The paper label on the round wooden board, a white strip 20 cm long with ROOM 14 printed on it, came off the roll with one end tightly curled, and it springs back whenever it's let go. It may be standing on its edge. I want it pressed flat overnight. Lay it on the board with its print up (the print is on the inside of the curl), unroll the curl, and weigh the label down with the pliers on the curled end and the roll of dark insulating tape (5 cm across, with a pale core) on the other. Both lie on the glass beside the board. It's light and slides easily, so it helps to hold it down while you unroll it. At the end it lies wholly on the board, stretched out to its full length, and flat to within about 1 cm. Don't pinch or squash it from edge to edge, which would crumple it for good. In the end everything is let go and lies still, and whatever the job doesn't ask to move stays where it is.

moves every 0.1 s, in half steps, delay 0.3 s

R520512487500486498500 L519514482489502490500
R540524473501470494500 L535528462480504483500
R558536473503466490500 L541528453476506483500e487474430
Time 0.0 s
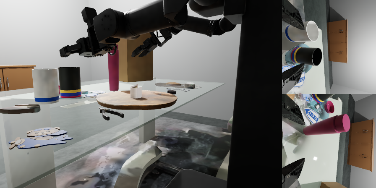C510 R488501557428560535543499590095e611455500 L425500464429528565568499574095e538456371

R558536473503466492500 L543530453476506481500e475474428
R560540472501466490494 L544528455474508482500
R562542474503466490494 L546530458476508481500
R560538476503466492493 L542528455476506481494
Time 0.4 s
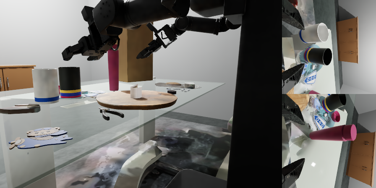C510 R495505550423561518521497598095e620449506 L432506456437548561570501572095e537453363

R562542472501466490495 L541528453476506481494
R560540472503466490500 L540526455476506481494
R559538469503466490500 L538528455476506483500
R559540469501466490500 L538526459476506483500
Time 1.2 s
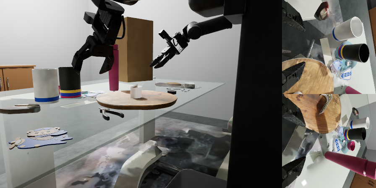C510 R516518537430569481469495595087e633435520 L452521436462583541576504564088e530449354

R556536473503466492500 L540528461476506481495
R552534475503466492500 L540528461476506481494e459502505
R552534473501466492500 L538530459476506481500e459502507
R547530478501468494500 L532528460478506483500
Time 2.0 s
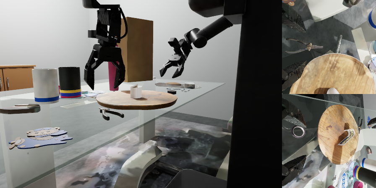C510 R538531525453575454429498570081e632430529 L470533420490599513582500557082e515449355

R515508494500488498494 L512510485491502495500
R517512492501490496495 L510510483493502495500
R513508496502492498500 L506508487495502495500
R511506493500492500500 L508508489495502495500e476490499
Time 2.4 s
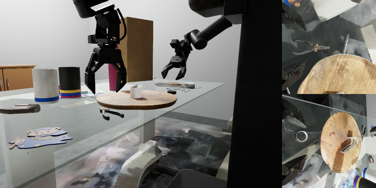C510 R541533523458576450422499563078e630430530 L472535416495600507583501556082e507447354

R513508496500492498500 L506508489492502497500
R511508495500492498500 L506508487492502497500
R509506493500492498500 L509506493497500496500e480492497
R504504499 L505504495e482490496
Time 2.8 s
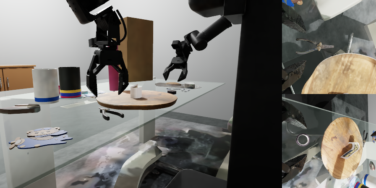C510 R544534522462576448419500559076e629430531 L473537413497600502584501555082e504445354

L497502492
hold
hold
hold
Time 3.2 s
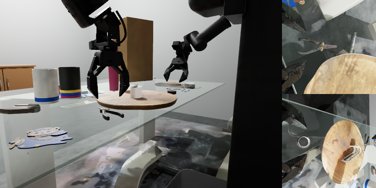C510 R545535521464577447417500556076e628431531 L475538412500600501584500555082e501444354

R499526496 L499524496498500500494
R497550494 L499550494498500500494
R495550493 L503550494500500500495e473484494
R492540499 L505540495e472484496
R492528501 L501530492
R494522501 L500522498
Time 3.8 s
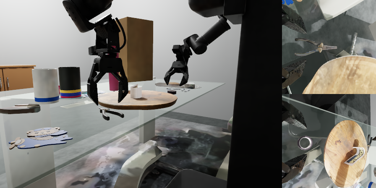C510 R545543520465577446417501555076e625435529 L474545412499600501583500556076e499443354

R494510501500502502460 L500512500500500500460
R496504501500502502460 L500504502500500500460
R498500500500500502463 L502500502500500498468e492496503
R498500500500500500480 L500500500500500500483
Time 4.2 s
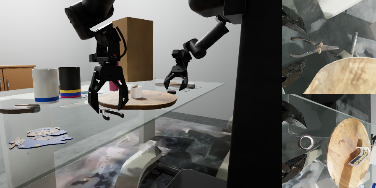C510 R545547521465577447417501556071e622438528 L474550411499600500583500555069e496442353

R498500500500500500484 L498500500500500500483
R498500500500500500484 L500500500500500500483
R498500498500500500484
R498488500 L500486500
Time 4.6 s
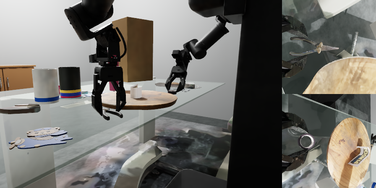C510 R545547521464577447417500556049e622438528 L474550411500600501583500555054e496441353

R500478500 L500472500
R500462500 L497450504
R500452498 L497438504e482478483
R497454496 L497444510e473476488
R495464493 L493456509
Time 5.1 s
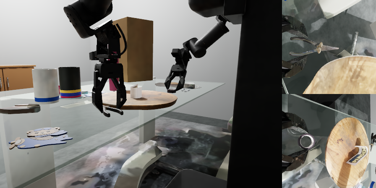C510 R544543520464577447417500556049e624436529 L475544411500600500583500555054e495440352

R497480496 L500476512
R500492498 L497492508e490494501
L499498504e490494501
hold
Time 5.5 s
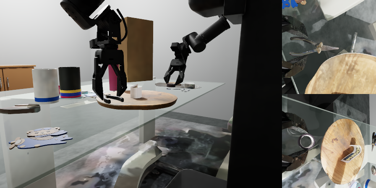C510 R542536520464577447417500556049e627433530 L475536412500600500583500555054e493438350

hold
hold
hold
hold
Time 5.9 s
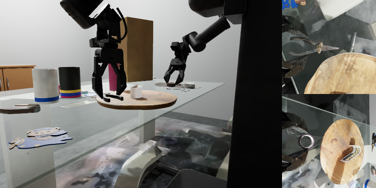C510 R543536520464577447417500556049e627433530 L475535413500600501583500555054e493438351

hold
R481498475500492500490 L507498511500496500490
R462496453500484500490 L513496522500492500490
R447492441499482504490 L516496528500490500490
R447492444499482504490 L514496528500488500490e491502509
R447494443500482502490 L516496528500488498490e487498506
R445492444500482502490 L513496520498492500490
R445490442500482502490 L513496524500490500490
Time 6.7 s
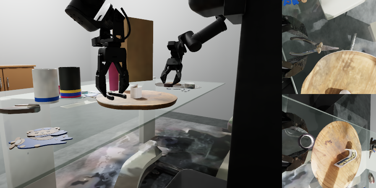C510 R536536510472577443411501545049e622437529 L478534419500600501579499561054e494440352

R445492442500480502490 L518496529500490500490
R445492442499480504490 L519496525500490500490
R445492446500482502490 L521496527502490498490
R449494445500482502490 L519496527500490500490
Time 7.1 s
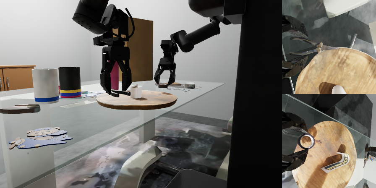C510 R527535498480577440406501533049e614442528 L480533423499600500575501567054e494441354

R447494446500482502490 L521496527500490500490
R446496450500486502490 L524494531500488498490e503508510
R438496451500490502490 L524494533500486498490e501508510
R456498466 L515496524500492500490
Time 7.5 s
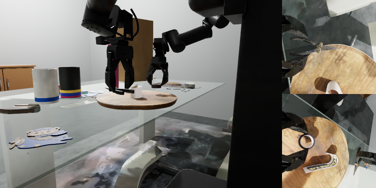C510 R518534487488577437402501520049e604447525 L484532428499600500569501572054e496444357

R457498478 L519494527502492500490
R457504488 L522492535502486500490
R454502494 L529492542500484498490
R461502503 L529494542500486498490e499510520
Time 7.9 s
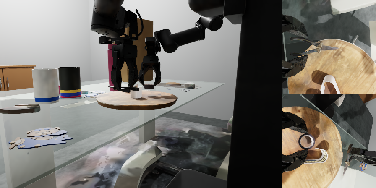C510 R509534480490577437401500516049e594451522 L487531433499600500563501578054e497446359

R465502507 L527496542500486498490e493506519
R465502507 L521496539500486500490
R466502512 L525496552502486500490
R468502516 L530496563500486500490
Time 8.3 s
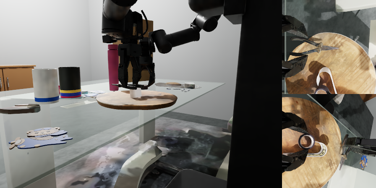C510 R501534480490577437401500516049e587451521 L492529441500600500553501584054e500449364

R473504523 L531498569500486498490e497518550
R478504525 L529500572502486500490e473506551
R485502520 L519500555500492500490
R485502520 L519502555500494500490
